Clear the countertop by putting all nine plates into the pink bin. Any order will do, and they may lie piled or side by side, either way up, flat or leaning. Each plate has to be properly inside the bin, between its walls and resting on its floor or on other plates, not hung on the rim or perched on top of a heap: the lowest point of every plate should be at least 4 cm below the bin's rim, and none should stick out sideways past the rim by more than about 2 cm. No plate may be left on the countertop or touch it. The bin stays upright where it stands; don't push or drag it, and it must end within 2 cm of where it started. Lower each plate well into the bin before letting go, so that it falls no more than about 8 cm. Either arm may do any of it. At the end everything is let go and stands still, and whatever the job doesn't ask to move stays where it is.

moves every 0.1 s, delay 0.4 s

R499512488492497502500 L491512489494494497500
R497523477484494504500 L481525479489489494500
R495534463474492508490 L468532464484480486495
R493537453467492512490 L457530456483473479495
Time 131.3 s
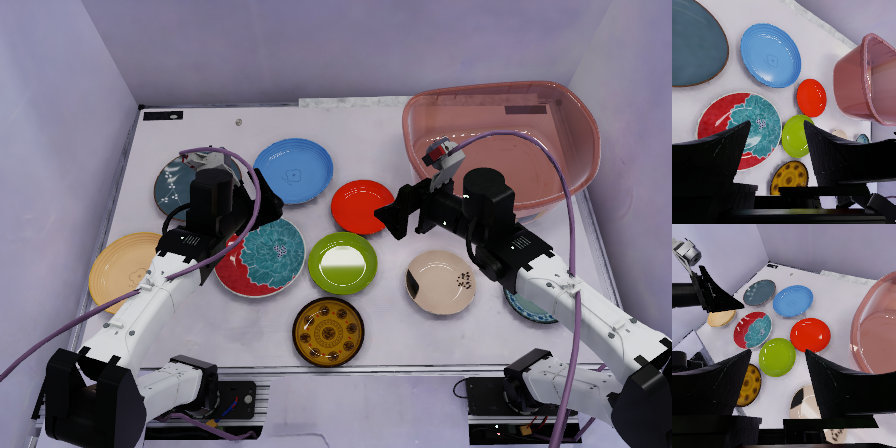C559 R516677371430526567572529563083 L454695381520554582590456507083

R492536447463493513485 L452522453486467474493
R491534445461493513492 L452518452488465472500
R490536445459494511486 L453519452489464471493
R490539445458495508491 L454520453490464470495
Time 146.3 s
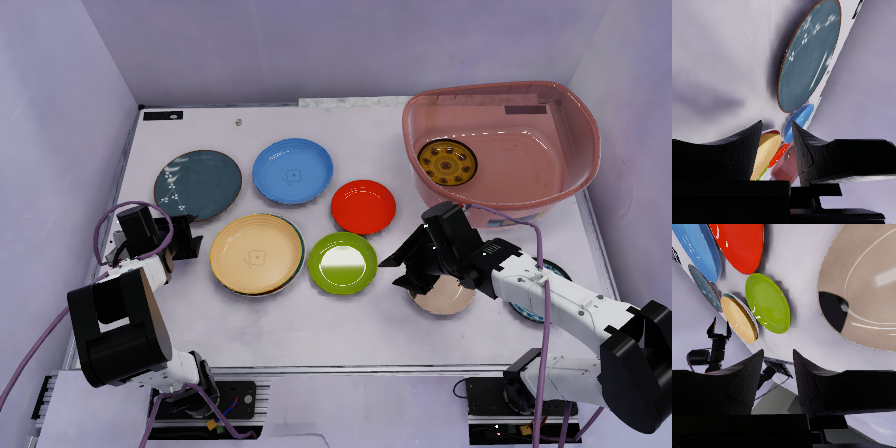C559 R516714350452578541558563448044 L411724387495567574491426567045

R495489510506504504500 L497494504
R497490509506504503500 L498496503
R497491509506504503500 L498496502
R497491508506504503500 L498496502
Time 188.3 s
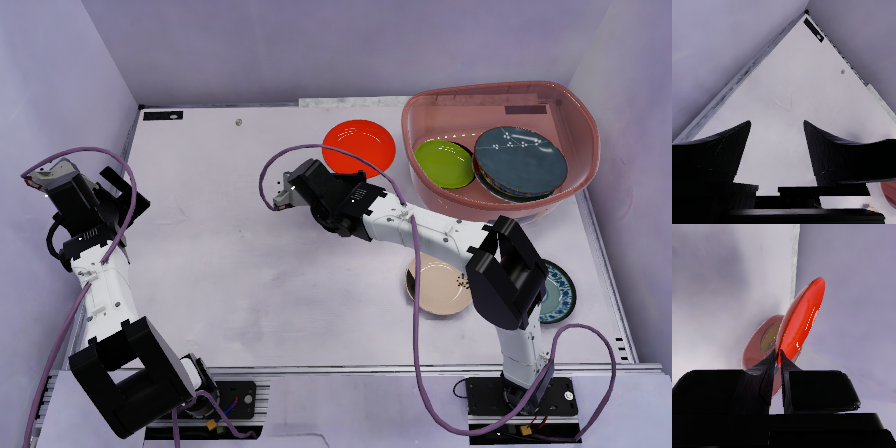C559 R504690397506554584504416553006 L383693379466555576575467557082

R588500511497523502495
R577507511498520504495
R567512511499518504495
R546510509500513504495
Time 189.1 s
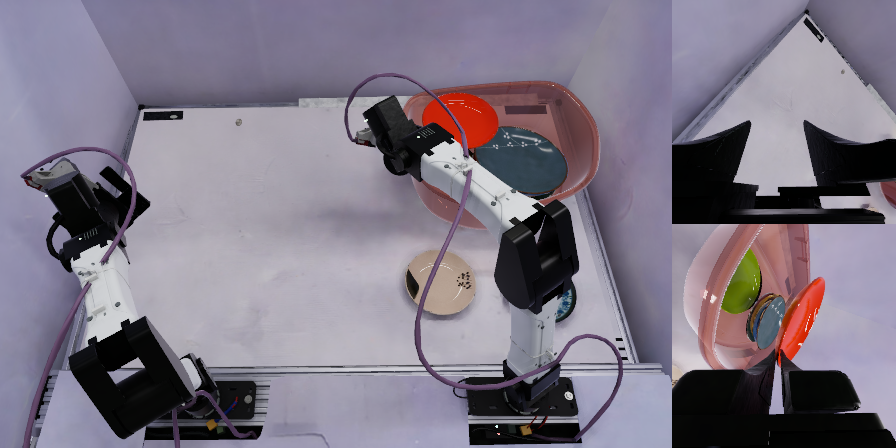C559 R551684408545556569526417550006 L383693379466555576575467557082

R495509500496497504495
R496509500496497504495
R496509500496497504495
R496509500496497504495
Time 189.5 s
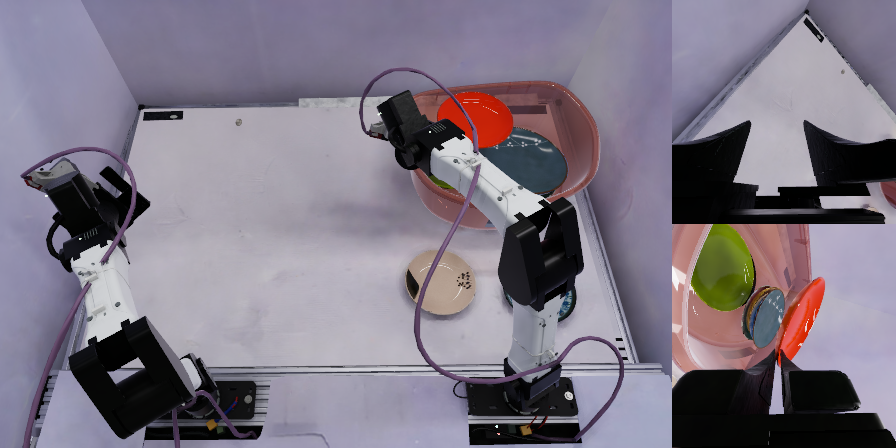C559 R556684410548556567530417547006 L383693379466555576575467557082

R496509500496497504495
R495509500496497504495
R496508500496498503495
R498506500497499502495
R499505500
R499505500
R499504500
R499504500
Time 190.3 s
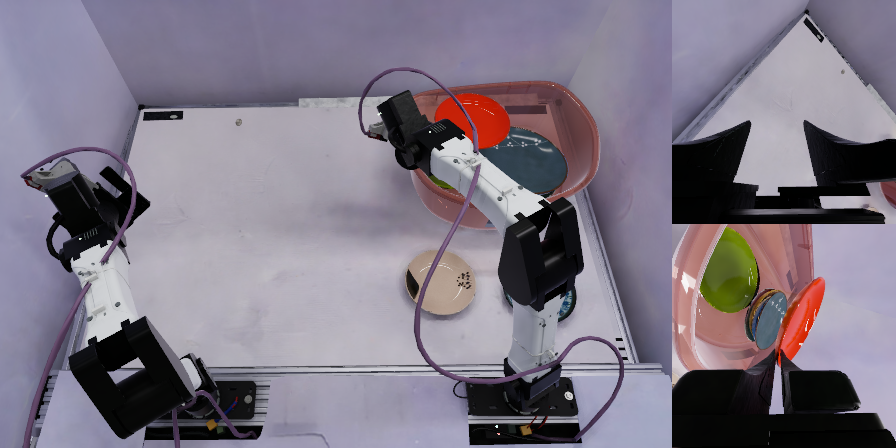C559 R555685410546558567531418549006 L383693379466555576575467557082

R499504500
R499505500
R499504500
R500504500
R500503500
R500502501
R500502501
R500502501
R500502501
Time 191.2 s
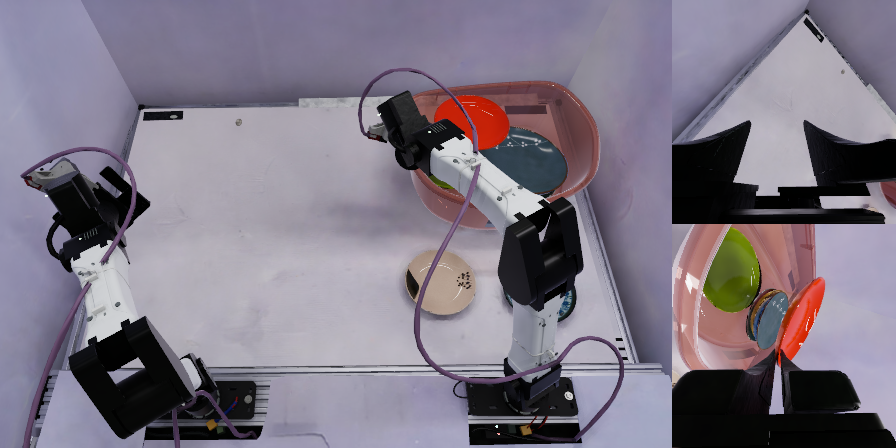C559 R555686409546559567531419550006 L383693379466555576575467557082

R500502501
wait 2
R501498501
R501498501
R501498501
R509500505501499502495
R517504510502498504495
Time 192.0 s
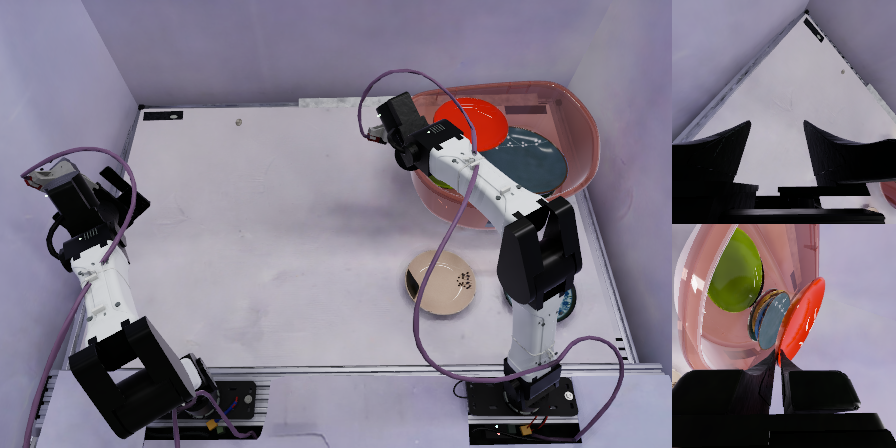C559 R555687409545560566531420551005 L383693379466555576575467557082

R540515515502500504495
R558523517502501504495
R569534517501502504495
R570540519501502504495
R554538517501501504495
R538537516500499505495
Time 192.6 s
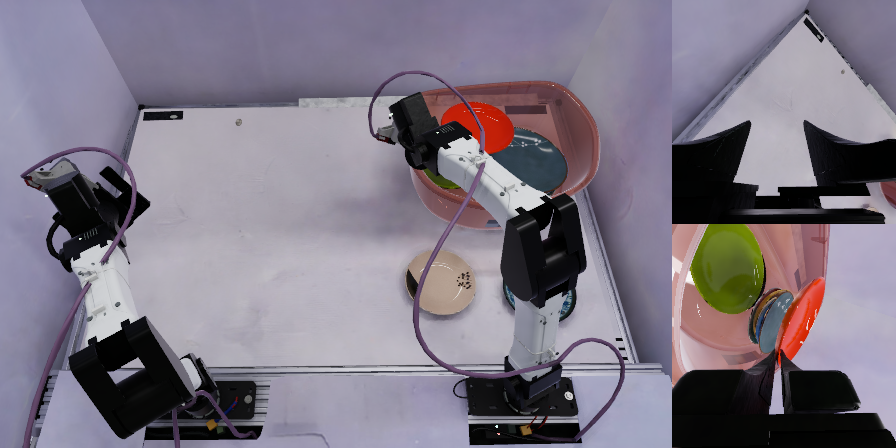C559 R562694411545563563534422553005 L383693379466555576575467557082

R519532514499497504495
R509531509497497503495
R504519509498496502535
R502509510500496501535
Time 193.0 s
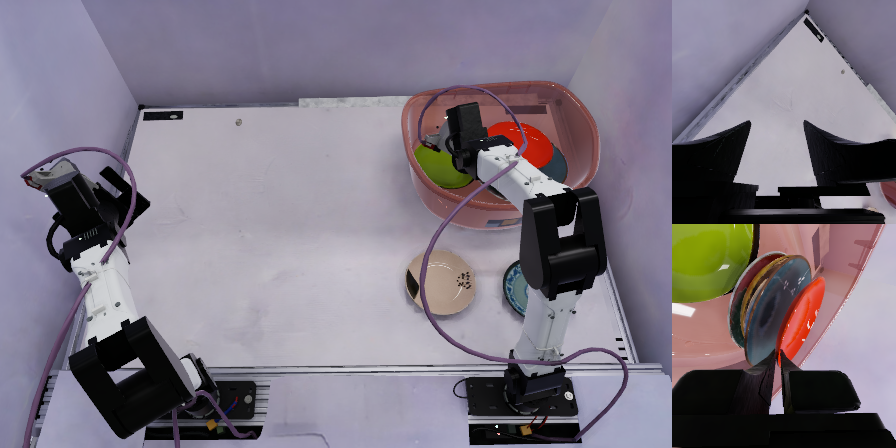C559 R586708413549567555542426553005 L383693379466555576575467557082

R502505509500497501530
R500507507499497501500
R494502490497499500500
R489495472495501499500
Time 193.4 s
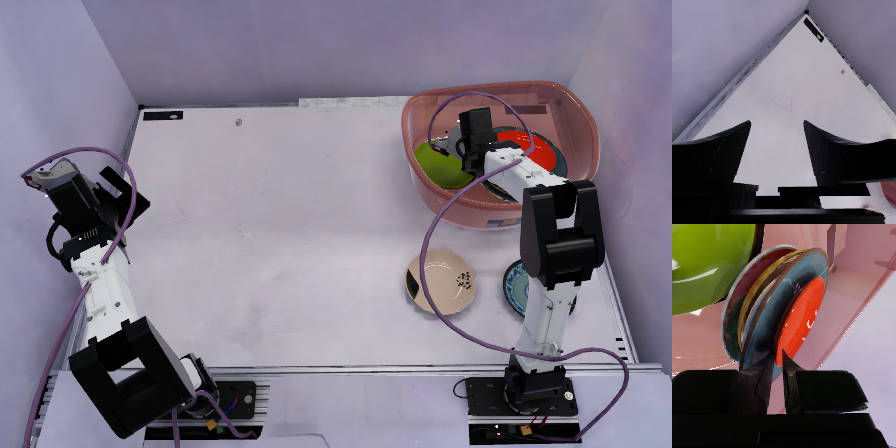C559 R591716416547570553544429555037 L383693379466555576575467557082

R485472465496504498500
R483451460496506498500
R484428455497507499500
R490411453499509500500
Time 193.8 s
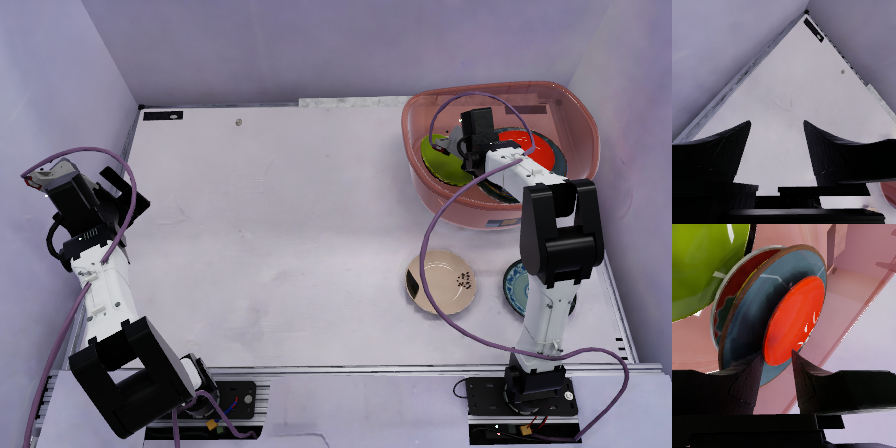C559 R591717416547571553544429555040 L383693379466555576575467557082

R495411441501510500506
R497421428500510500506
R496455411497510498507
R496482403495509498500
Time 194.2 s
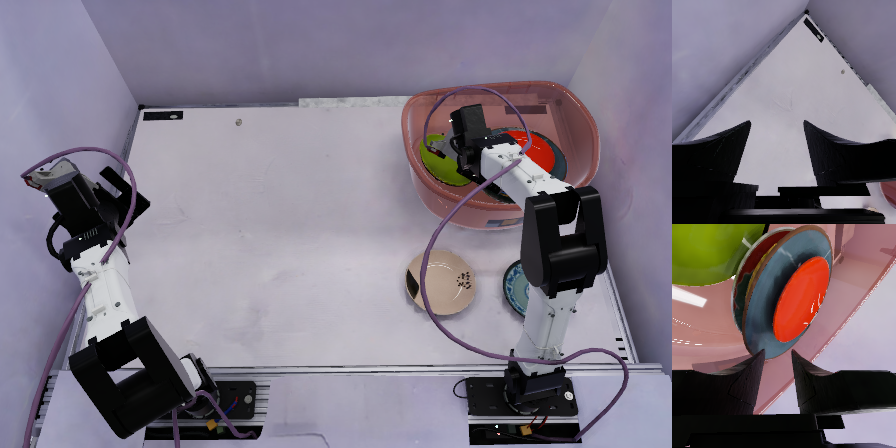C559 R586707407549574547546433557040 L383693379466555576575467557082

R497512404496509498505
R498532409498509499500
R498544421503509500505
R496549430506509501500
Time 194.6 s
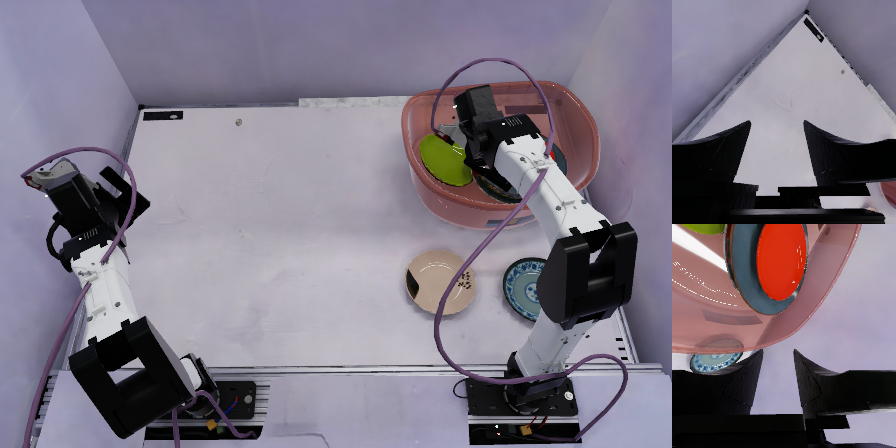C559 R584685390551573545553432551047 L383693379466555576575467557082

R496551435508509502500
R496551438509509502500
R497548443507508502500
R498544447505508502500
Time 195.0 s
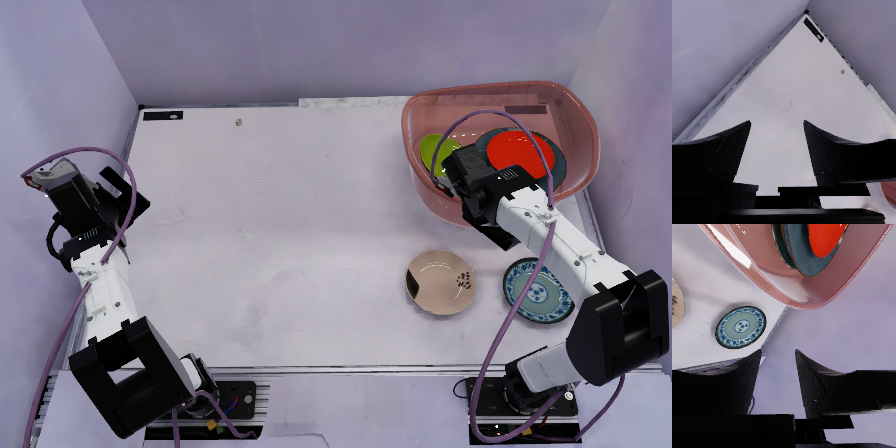C559 R582695362554575538556434551052 L383693379466555576575467557082

R499531461504507501500
R500523471502505501500
R500510485502503501500
R501503494
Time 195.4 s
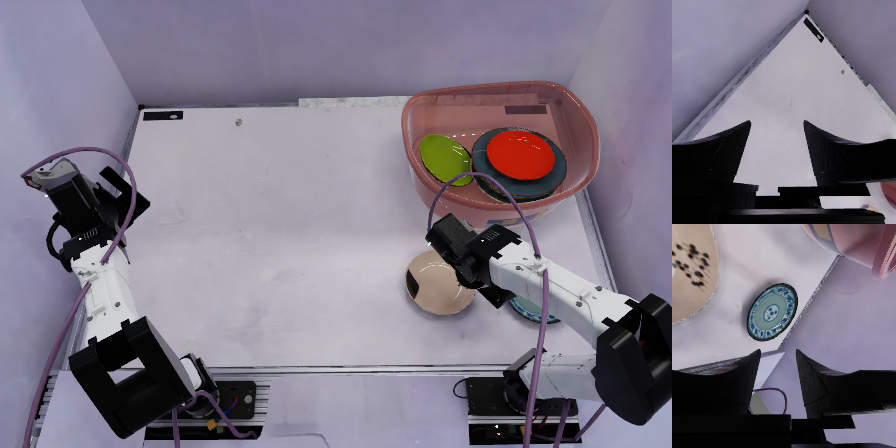C559 R580712342555575537559434547053 L383693379466555576575467557082

R501500497
R502500497
R501500497
R501500497
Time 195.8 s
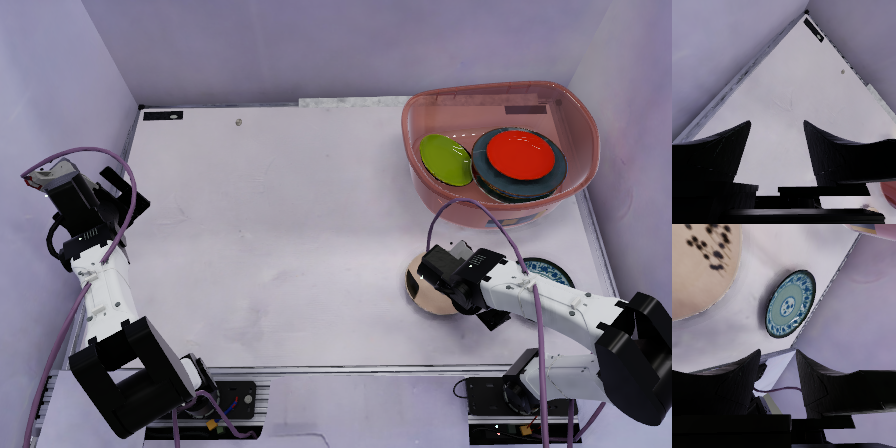C559 R578718335555575537561434543053 L383693379466555576575467557082

R501500497
R501500497
R501500497
R502500497
R502500497
R502500497
R502500497
R502500497
R502500497
R504514499498497498500
R507528501497496496500
R514535505497495495500
R518535510497495495500
R521528516499497497487
R521524519500496498487
R520521516499496498480
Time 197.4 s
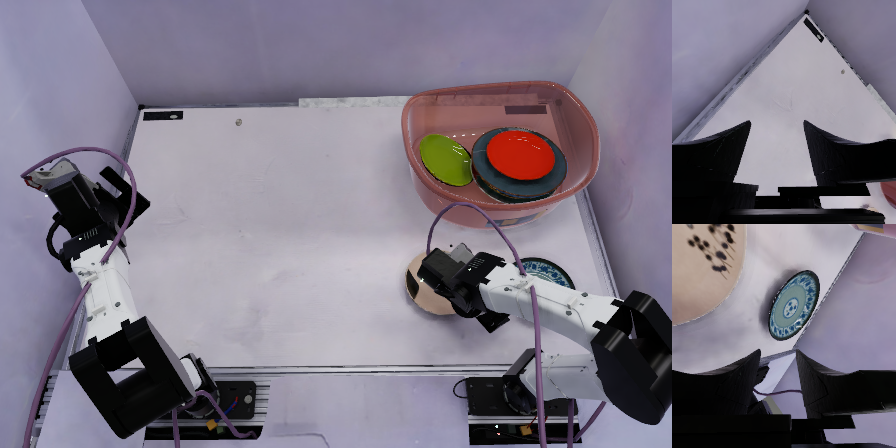C559 R579722335555575537561434544053 L383693379466555576575467557082

R518518512498496498489
R512512507497496498492
R507507502497496498500
R503503501498497499469
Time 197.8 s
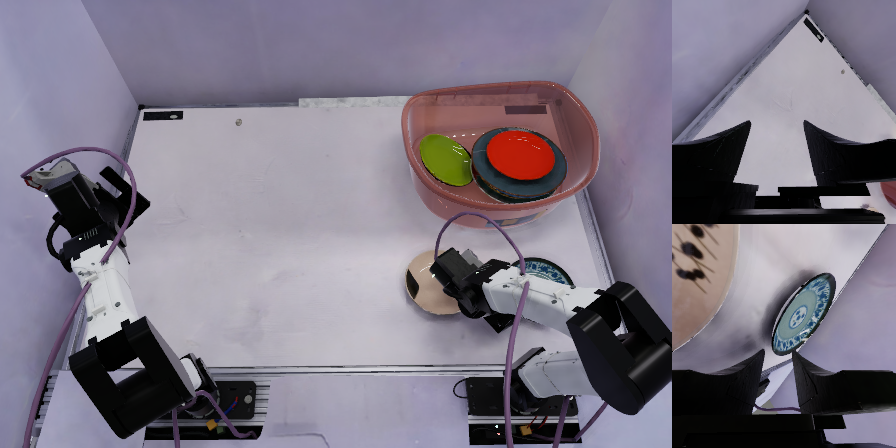C559 R585731337556575534561434544040 L383693379466555576575467557082

R502501500499498499470
R503499499499498499483
R501500496497499500493
R505483498499499496493
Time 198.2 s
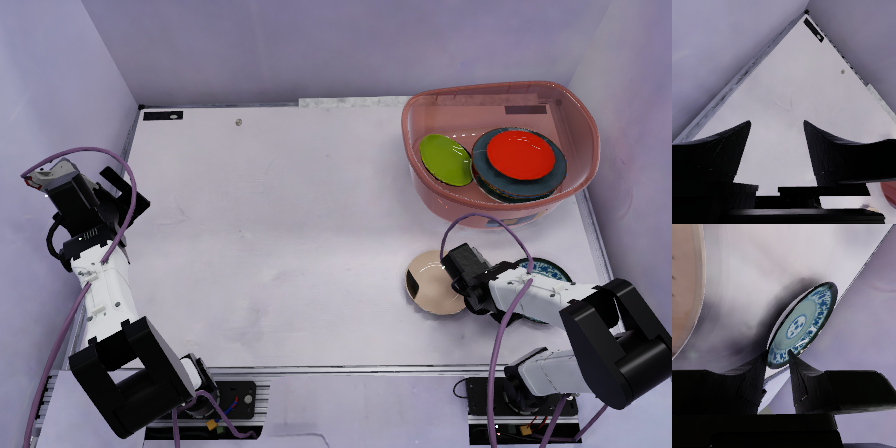C559 R588734340556575535560434545024 L383693379466555576575467557082

R508465499501500492493
R511438503504499488493
R515417507506499484493
R520402510507499483493
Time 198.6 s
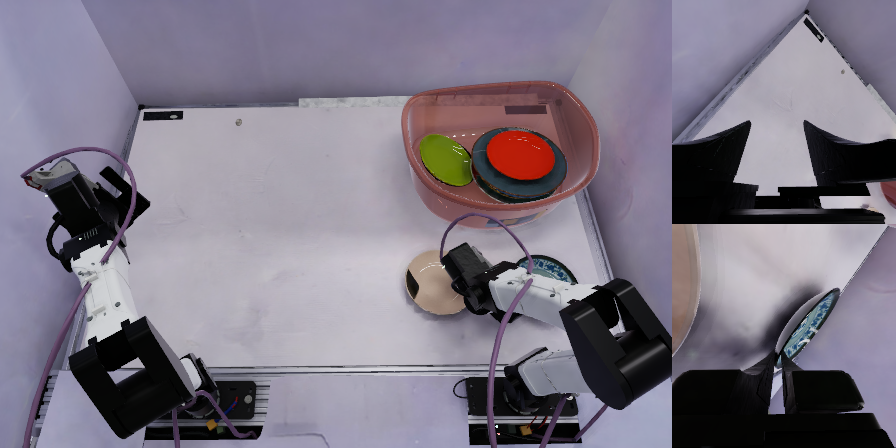C559 R589733340557574536559433545008 L383693379466555576575467557082

R523397509505498482494
R521401519501497483494
R520407530498496484494
R509425556499493490494
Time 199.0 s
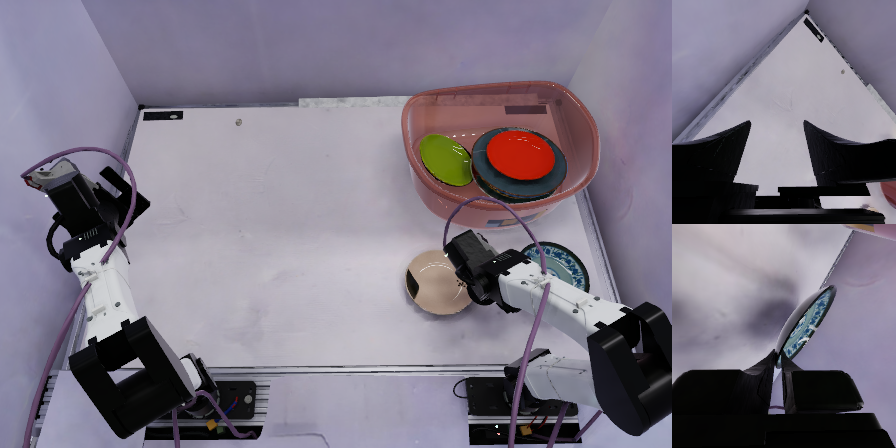C559 R589718343560570540557428541007 L383693379466555576575467557082

R499441577502489495494
R494464591502486497494
R491478600503484498494
R491495595502485498494
